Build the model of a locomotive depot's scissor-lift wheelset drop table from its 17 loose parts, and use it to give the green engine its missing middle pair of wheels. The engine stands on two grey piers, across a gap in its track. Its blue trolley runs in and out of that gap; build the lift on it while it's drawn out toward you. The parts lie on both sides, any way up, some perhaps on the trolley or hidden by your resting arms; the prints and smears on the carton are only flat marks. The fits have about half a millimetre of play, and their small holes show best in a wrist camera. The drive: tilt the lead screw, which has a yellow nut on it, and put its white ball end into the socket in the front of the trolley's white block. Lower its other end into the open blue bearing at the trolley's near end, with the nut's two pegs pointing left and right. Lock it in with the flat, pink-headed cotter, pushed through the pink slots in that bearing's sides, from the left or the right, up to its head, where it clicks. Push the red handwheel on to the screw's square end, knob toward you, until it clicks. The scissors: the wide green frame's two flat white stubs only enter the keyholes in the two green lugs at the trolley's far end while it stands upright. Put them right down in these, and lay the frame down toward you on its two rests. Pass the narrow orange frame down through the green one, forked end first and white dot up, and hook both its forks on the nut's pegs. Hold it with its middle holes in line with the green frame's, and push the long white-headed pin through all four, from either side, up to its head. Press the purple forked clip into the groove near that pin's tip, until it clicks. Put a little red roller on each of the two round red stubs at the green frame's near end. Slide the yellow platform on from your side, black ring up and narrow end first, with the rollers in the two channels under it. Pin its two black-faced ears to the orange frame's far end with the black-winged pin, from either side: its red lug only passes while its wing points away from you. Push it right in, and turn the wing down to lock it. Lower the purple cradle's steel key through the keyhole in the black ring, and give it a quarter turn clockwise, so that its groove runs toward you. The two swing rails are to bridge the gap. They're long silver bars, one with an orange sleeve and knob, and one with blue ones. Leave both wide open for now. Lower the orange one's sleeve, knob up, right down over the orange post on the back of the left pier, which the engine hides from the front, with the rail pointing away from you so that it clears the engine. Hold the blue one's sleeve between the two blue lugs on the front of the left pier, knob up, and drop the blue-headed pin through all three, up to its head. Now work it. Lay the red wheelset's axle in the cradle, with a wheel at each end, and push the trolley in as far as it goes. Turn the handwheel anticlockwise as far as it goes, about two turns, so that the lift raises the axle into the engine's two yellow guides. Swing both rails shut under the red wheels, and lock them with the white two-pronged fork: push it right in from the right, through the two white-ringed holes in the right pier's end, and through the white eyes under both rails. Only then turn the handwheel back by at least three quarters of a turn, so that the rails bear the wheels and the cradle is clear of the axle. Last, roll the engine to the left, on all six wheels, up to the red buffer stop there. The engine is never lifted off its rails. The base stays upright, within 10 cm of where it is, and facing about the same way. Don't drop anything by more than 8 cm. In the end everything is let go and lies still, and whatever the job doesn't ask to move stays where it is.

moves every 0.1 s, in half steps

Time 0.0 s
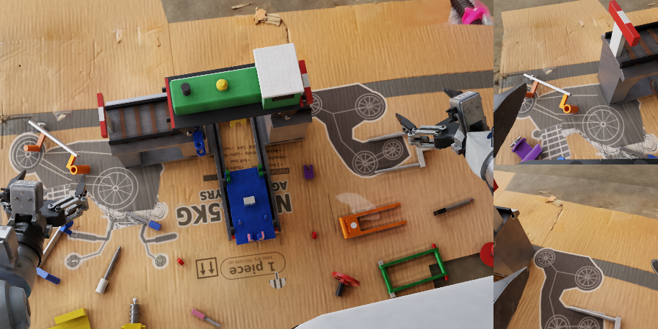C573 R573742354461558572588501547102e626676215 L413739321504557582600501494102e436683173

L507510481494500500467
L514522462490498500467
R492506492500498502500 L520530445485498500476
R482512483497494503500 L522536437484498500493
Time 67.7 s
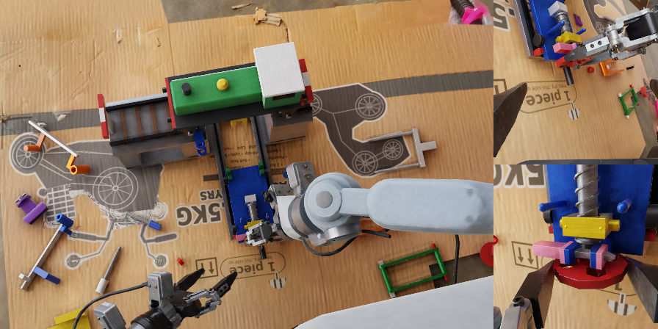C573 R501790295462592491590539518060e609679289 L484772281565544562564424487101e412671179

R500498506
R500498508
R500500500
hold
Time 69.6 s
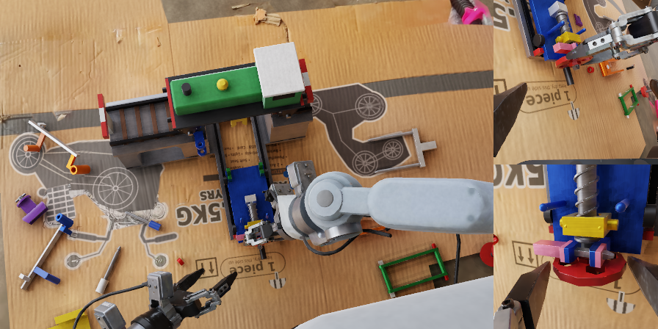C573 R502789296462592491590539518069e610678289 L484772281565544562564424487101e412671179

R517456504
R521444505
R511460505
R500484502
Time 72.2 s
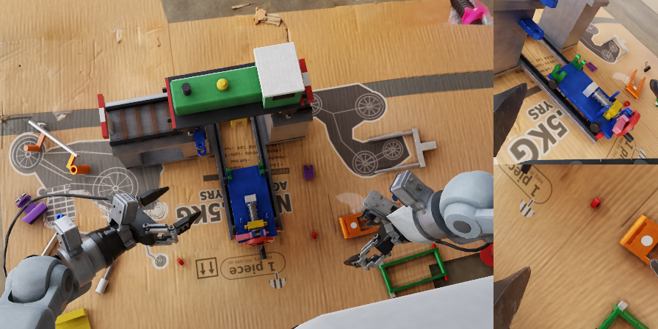C573 R549779292456590491553533578100e641644284 L468764314576535556565450443101e406678204

R559508496510480502500 L493500511
R563506497513472505500
R563510497508482500500
R558508498510482502500
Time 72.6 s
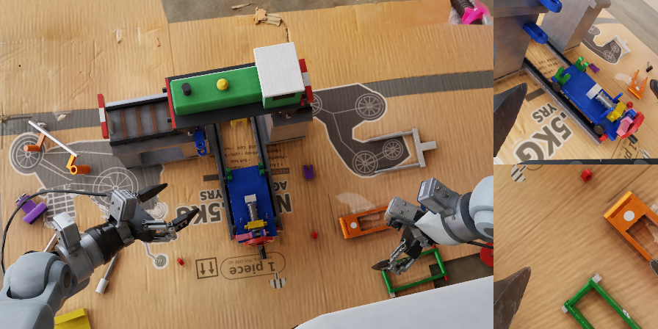C573 R559780291455589491538529588100e644639281 L467764315576535555565451442101e406678205

R563506497513474505500
R563510497510480500500
R558508498510480502500
R563506495511474505500
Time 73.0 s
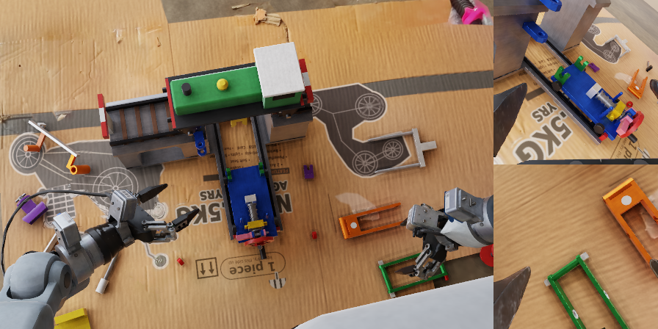C573 R570781290453588490521522595100e646636278 L467764315576535555565451442101e406678205

R563510497508480500500
R561508497510480502500
R565506496513474505500
R565510496510482500500
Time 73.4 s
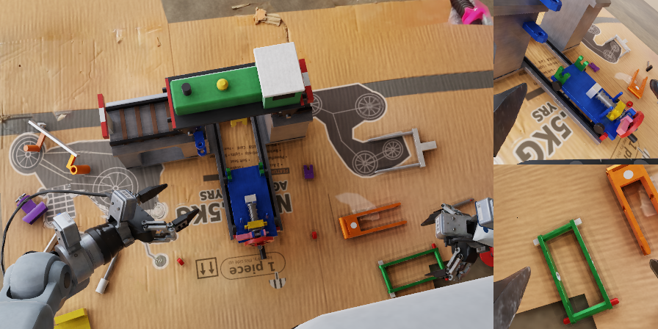C573 R582782289453588490505514599100e648633276 L467764315576535555565451442101e406678205

R562508493508480502500
R562506493511474505500
R565510496510480500500
R555508495508484500500
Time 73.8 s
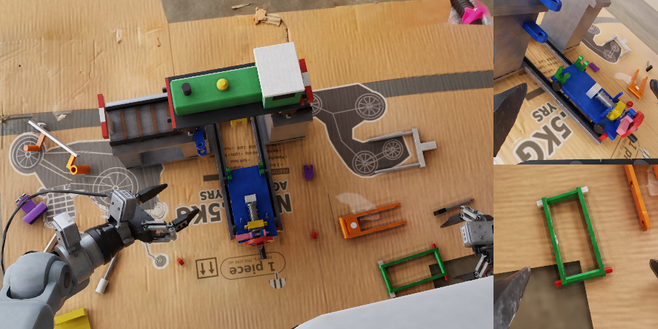C573 R593783288452587488489507599100e649632275 L467764315576535555565451442101e406678205

R545506495508484502500
R544506497506486501500
R536506495504488501500
R530504497504492501500
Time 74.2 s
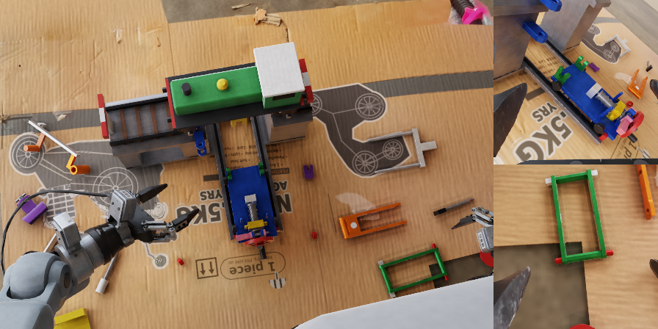C573 R600784288452587487479503598100e649632274 L467764315576535555565451442101e406678205

R524504496504492501500
R521504497502492499500
R519504497502494499500
R519502497502494500500
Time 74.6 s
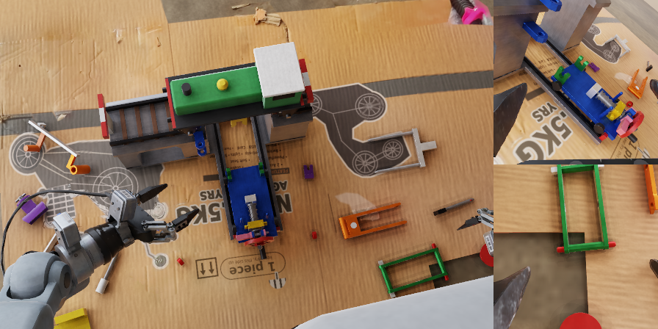C573 R603784287452587487475500597100e649632274 L467764315576535555565451442101e406678205

R521502497502494500500
R517502498
R509502498
R505502497
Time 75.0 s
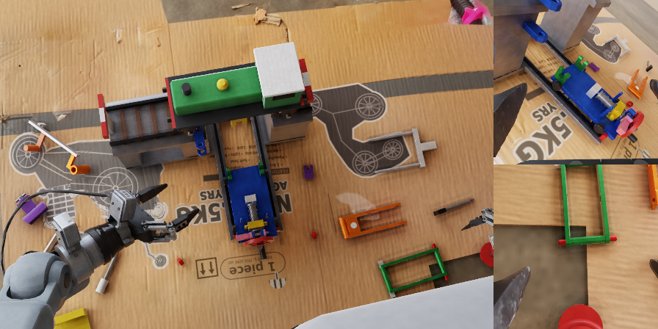C573 R605784287452587487473500596100e649632274 L467764315576535555565451442101e406678205

R505502497
hold
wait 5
R486520499501498494500
R473542499501498486500
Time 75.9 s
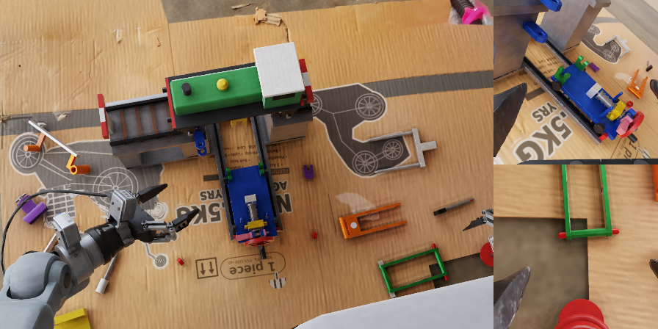C573 R606787287456589487472500596100e648633275 L467764315576535555565451442101e406678205

R458550496500498485500
R460544494499498487500
R475530494500498492500
R479524495500500494500
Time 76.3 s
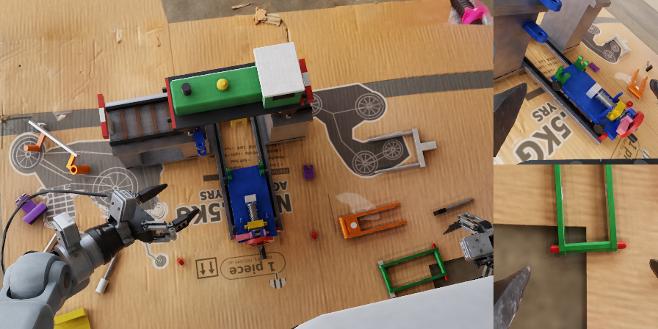C573 R600795287464592487471502596100e645639279 L467764315576535555565451442101e406678205

R484524496
R483522496499500496500
R494516499
R494512499
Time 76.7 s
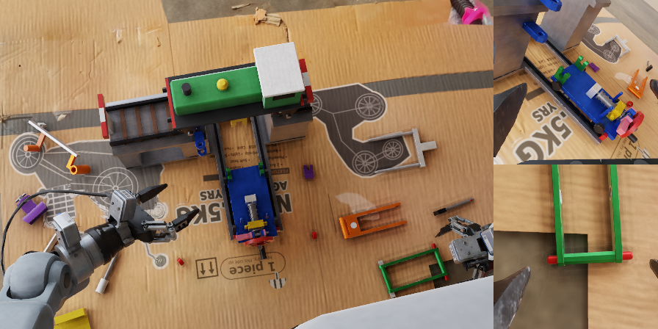C573 R597799286466593487471503596100e643642281 L467764315576535555565451442101e406678205

R494514499
R494514499
R496510499
R498512500
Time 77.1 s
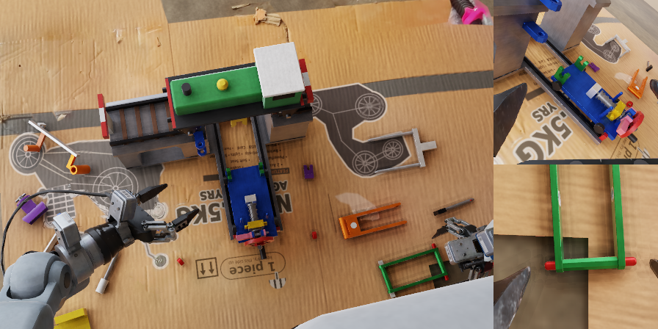C573 R596801286466593487471503596100e642644282 L467764315576535555565451442101e406678205

R496514499
R496510499500500498460
R500504500500500498460
R500500500500500500460
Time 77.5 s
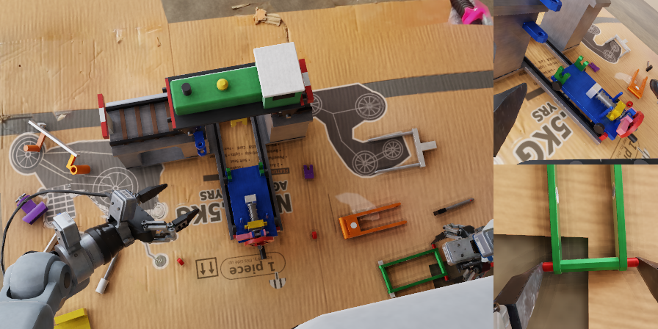C573 R596803286467594487471503596080e641645282 L467764315576535555565451442101e406678205

R498500500500500500460
R498500500500500500460
R498500500500500500460
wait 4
R499478506502498500490
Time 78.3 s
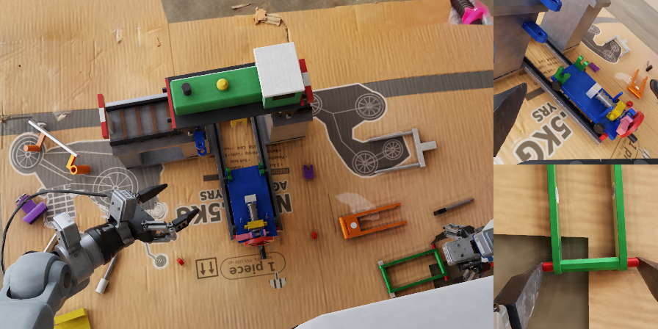C573 R596802286467594487471503596080e642644282 L467764315576535555565451442101e406678205

R500458510506498500490
R498442534518492501490
R489436553528486503490
R480440563534486504490
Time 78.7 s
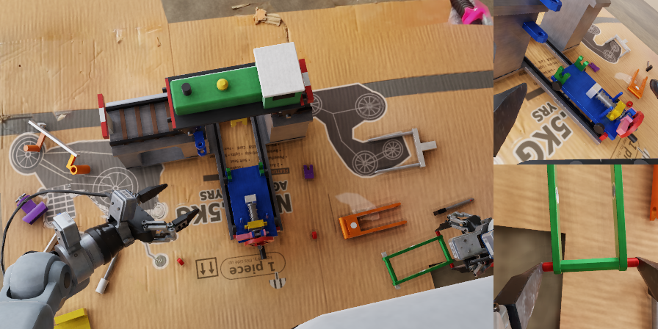C573 R596792293468595499464489592080e646636278 L467764315576535555565451442101e406678205

R481446561534486502490
R479452559532484502490
R476452562532482502490
R472454561533482500490
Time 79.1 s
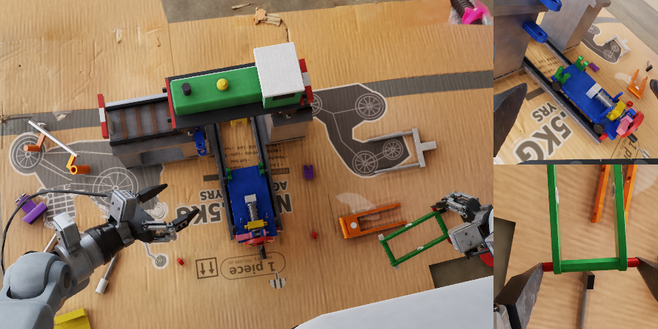C573 R592783305467593517452468582080e649630274 L467764315576535555565451442101e406678205

R468454560533480500490
R461454556531478501490
R461454556529478499490
R456456553525476498490
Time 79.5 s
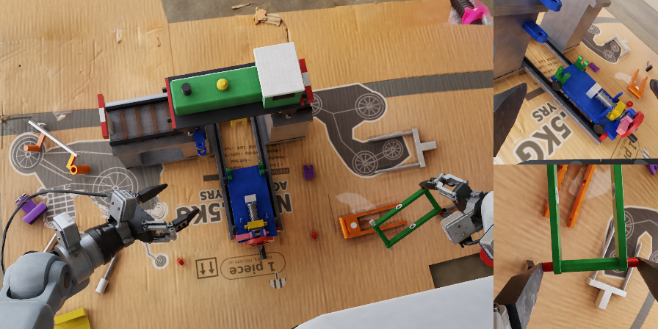C573 R584775315463588530439453564080e650628273 L467764315576535555565451442101e406678205

R449456549523476498490
R466470535517484498490
R460472529516486496490
R450470533520480493490
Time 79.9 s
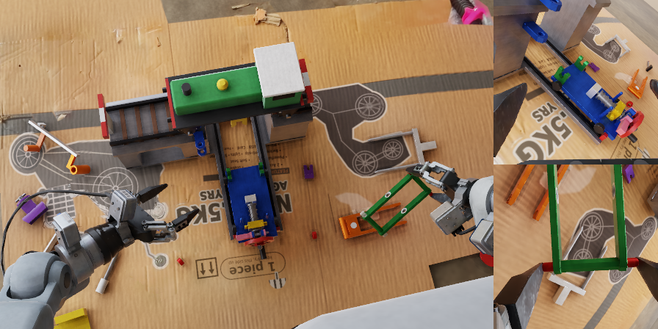C573 R577769322462585537429448548080e649628274 L467764315576535555565451442101e406678205

R450472527515484498490
R450474525516486494490
R446472528519482488490
R441474520516484494490
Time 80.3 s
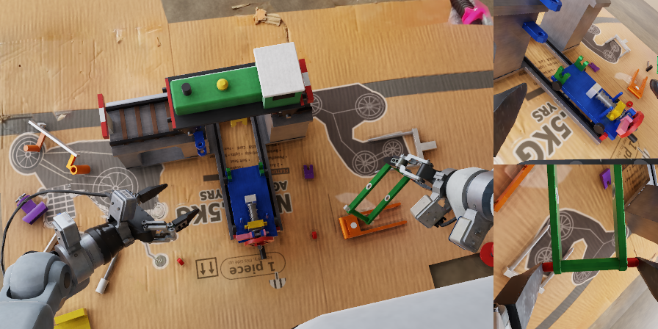C573 R567764328462582543421447532080e648630278 L467764315576535555565451442101e406678205

R444476519517486492490
R442478518518486486490
R437478513515488489490
R437478511517488490490
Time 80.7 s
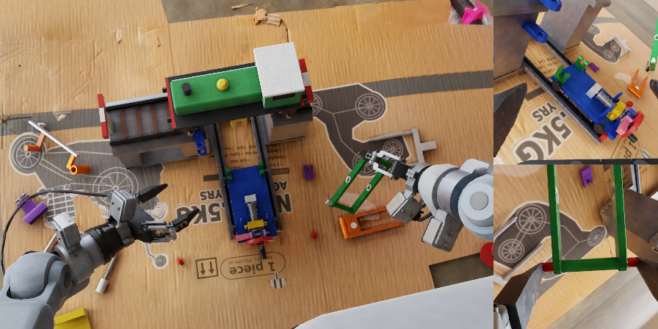C573 R556760331465580549414452518080e644634283 L467764315576535555565451442101e406678205

R435480511520488486490e474538529
R436482507515490489490e475540525
R435482504515492489490
R434482508522492485490
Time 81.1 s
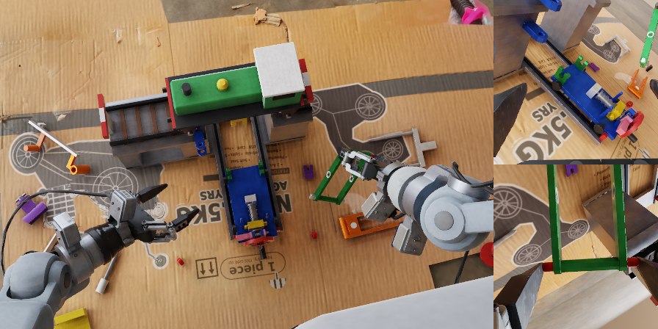C573 R544756334470576558409459506080e638642289 L467764315576535555565451442101e406678205

R434484502517492488490
R436488498517494488490e458560518
R435486504524494485490e450572510
R441492498517496490490
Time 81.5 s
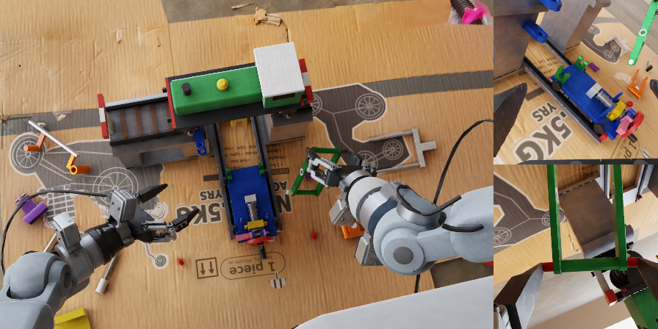C573 R531753334474569567405468495080e627655295 L467764315576535555565451442101e406678205

R444494500517498490490
R439490505524498485490e435574502
R441496498519496488490e448574485
R448502495519500488490
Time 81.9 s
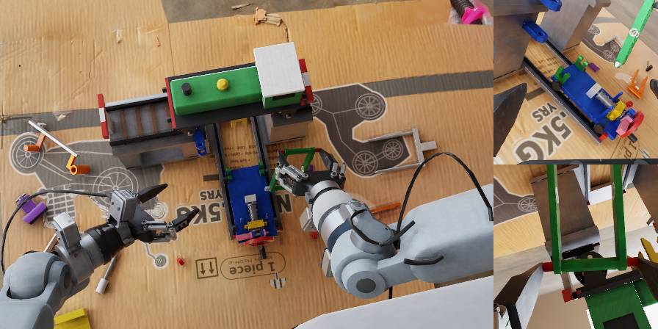C573 R519751334478560577403478489080e615668296 L467764315576535555565451442101e406678205

R442496502524500485490
R441498496519498488490e443566473
R447502497520500486490e447568456
R453506498522502487490
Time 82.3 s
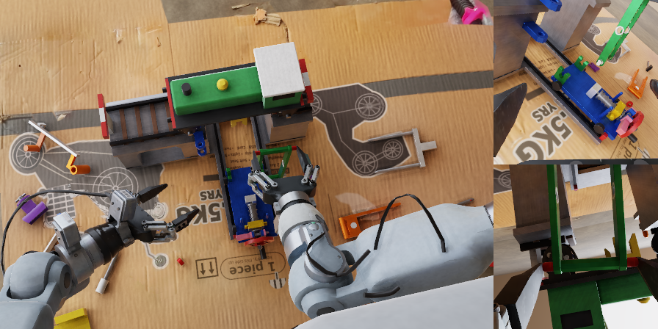C573 R506749333481548586402488485080e602680291 L467764315576535555565451442101e406678205

R447502499519500490490
R462508503517500488490e457546458
R468510502515500489490e468546447
R480516499510502492490
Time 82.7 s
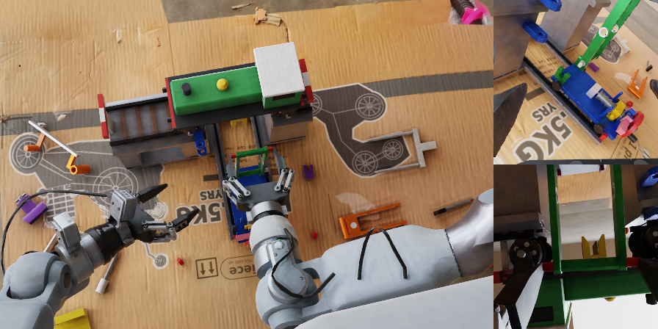C573 R497750333483539591401496483080e592689284 L467764315576535555565451442101e406678205

R483510502508502494490
R487506503508502494490e485524459
R493504502505500495490e501524449
R504516501
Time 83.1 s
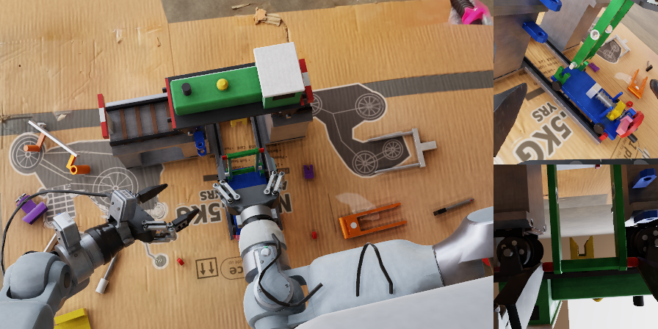C573 R494751333484535592401500483080e589694278 L467764315576535555565451442101e406678205

R503516503
R501514504e500516461
R497514503502500499490e501520449
R506516501
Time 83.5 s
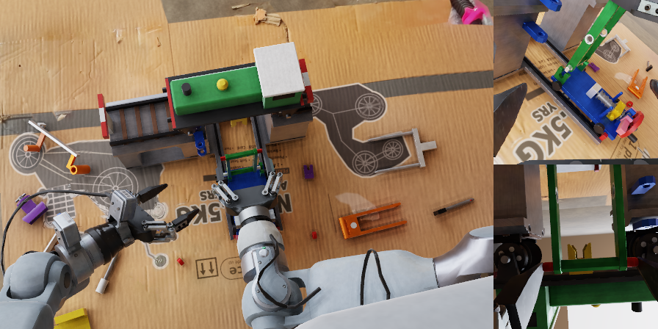C573 R493753333484535592402500483080e590696272 L467764315576535555565451442101e406678205

R507510504
R503502505e499504487
R503500505e499504487
R504502501
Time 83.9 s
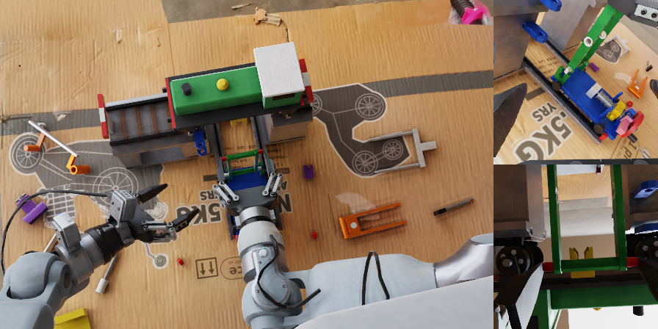C573 R493754333484535592401500483080e590697269 L467764315576535555565451442101e406678205

hold
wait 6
R503502505500502502490
R506504510
R508506510498504501490e505508472
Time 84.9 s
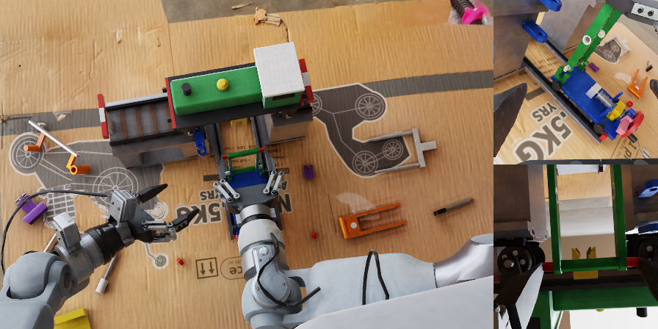C573 R494754334485535593401500484080e590697269 L467764315576535555565451442101e406678205

R505504505e505508470
R506504500
hold
hold
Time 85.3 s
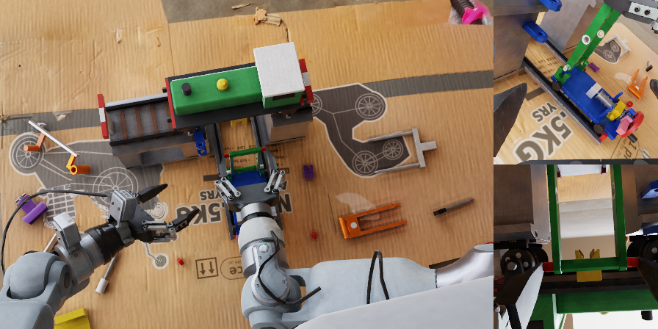C573 R495754335486536592401500485080e590698265 L467764315576535555565451442101e406678205

hold
R500502500
R500504500
R500506500
R498508500e501508471
R499508498e500508467
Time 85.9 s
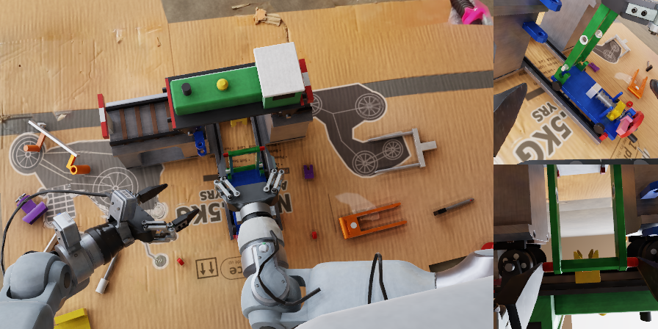C573 R494755335486535593401500485080e590698263 L467764315576535555565451442101e406678205

R503514497
R500514498
R500512498
R500512498
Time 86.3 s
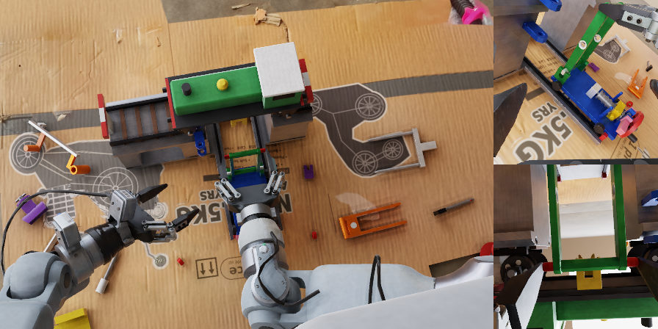C573 R495757335486535593401500485080e589699261 L467764315576535555565451442101e406678205

R500514498e498504483
R500514498e498504483
R500514498
R500508500
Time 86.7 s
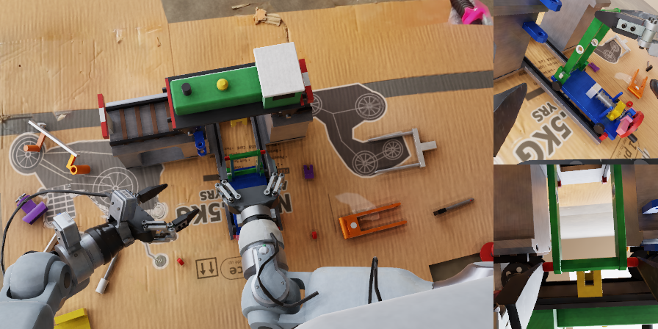C573 R495759335486535593401500485080e589700259 L467764315576535555565451442101e406678205

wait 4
R500500500
hold
hold
hold
R500504500
R500508500
R500508500
R500506498
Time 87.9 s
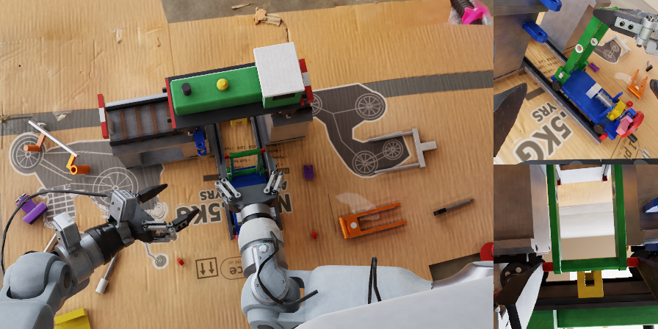C573 R494759335486535593401500485080e589700259 L467764315576535555565451442101e406678205

R500500500
hold
hold
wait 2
R502502490494500499490
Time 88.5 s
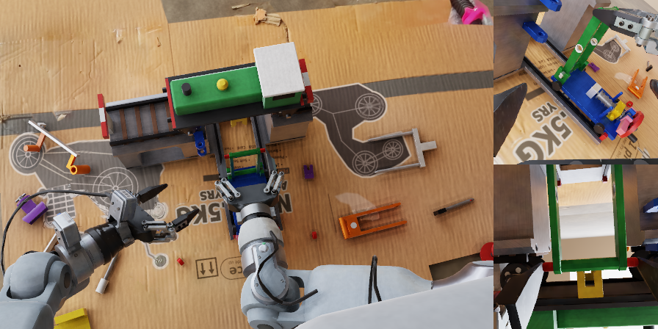C573 R494759335486536592401500485080e589700259 L467764315576535555565451442101e406678205

R503502480488500497490
R507506465478500497490
R510510451470500495490
R512516445466500496490e518500469
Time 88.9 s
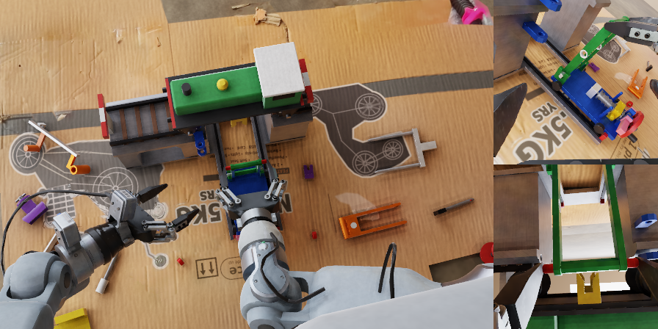C573 R495760328487551585401500485080e592699258 L467764315576535555565451442101e406678205

R512520443464500495490e513502464
R514526444463502493490
R511530447463500493490
R512532453465500493490
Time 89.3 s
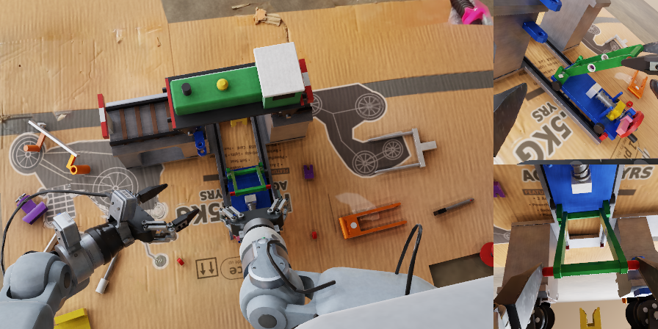C573 R497766317490573568401501485080e593700253 L467764315576535555565451442101e406678205

R511532457467500494490
R510536461467502494490
R508534469468502494490e482506483
R506522483481502495490e484506483
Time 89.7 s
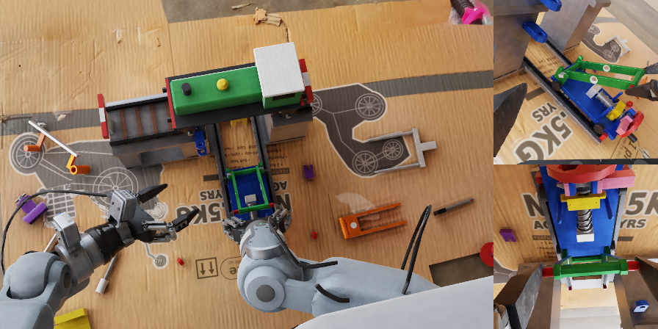C573 R499773310493586550401501485080e591700251 L467764315576535555565451442101e406678205

R505522487488502497490
R505526487490500498490
R505524487492500498490
R504520493495500497490
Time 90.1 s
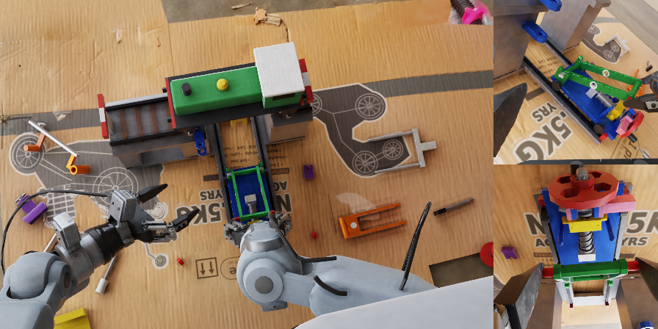C573 R499777307494590544401501485080e590701250 L467764315576535555565451442101e406678205

R503514495
R503512497
R503514497
R503516497
